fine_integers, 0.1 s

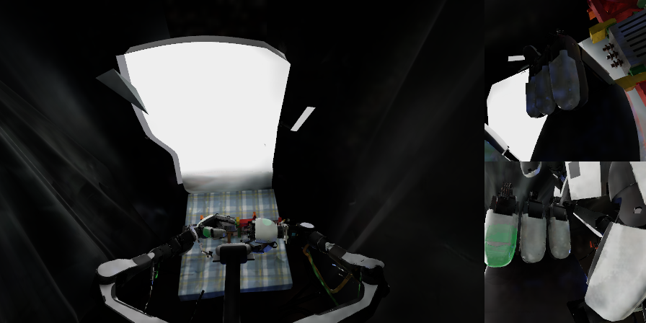R 325 -53 198, -62 58 -53, -21 -77 -60, 34, tips 52 108 66, 60 49 71, 27 85 -6, 44 78 -15, 57 75 -29. L 406 31 213, 3 -74 68, 78 -41 -48, 63, tips 35 -117 75, 40 -31 83, 19 -77 4, 34 -75 -9, 48 -74 -22. Camera -47 -45 1183, 64 0 -77, -3 -100 -3
32544,-5256,19816,-22820,-383,9091,3387,5229,10758,6595,6034,4898,7128,2734,8488,-594,4414,7829,-1507,5727,7542,-2906,40599,3077,21288,4016,9343,-20845,6320,3509,-11738,7464,4020,-3080,8260,1930,-7658,375,3434,-7544,-864,4807,-7430,-2232

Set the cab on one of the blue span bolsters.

33318,-4419,20176,-21337,311,10614,1973,5228,10773,6597,6034,4891,7130,2728,8485,-600,4414,7829,-1507,5724,7542,-2908,39184,3242,20150,2102,8428,-21550,6977,3509,-11738,7464,4020,-3080,8260,1929,-7658,375,3431,-7543,-867,4806,-7430,-2232
